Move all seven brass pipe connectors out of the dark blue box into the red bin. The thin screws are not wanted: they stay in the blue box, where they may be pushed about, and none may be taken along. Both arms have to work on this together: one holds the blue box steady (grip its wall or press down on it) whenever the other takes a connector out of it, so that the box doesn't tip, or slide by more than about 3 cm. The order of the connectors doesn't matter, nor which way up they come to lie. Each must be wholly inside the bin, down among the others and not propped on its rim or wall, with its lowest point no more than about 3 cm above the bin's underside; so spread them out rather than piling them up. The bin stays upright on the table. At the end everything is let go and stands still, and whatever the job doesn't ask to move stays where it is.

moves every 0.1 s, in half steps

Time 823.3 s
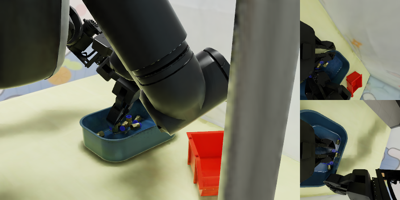C524 R477617472464588531549489587015e513551370 L501611494571570488492492401006e384558463

R521416488
R543400472
R573410456503494499490
R586426449503486499490
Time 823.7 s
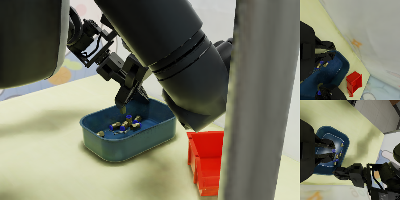C524 R486599464462588529544490589015e522546363 L501611494571570488492492401006e384558463

R608460439497480496490
R615480439496472496490
R624498434493470496490
R626502435493470496490
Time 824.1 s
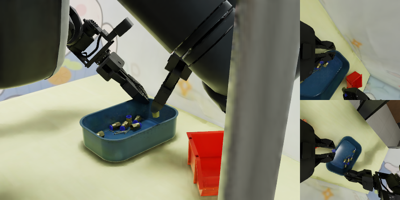C524 R504596452458589518526492596015e532537354 L501611494571570488492492401006e384558463

R625506437493470496490
R623506436493468496490
R617506439493470496490
R612504444493474496490
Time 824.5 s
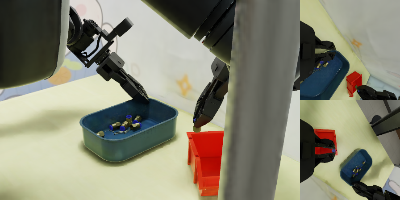C524 R530598435457590501498498600015e538529354 L501611494571570488492492401006e384558463

R582502460496482498490e528462520
R556500476498488499490e524464519
R531498486496492498490
R512498499
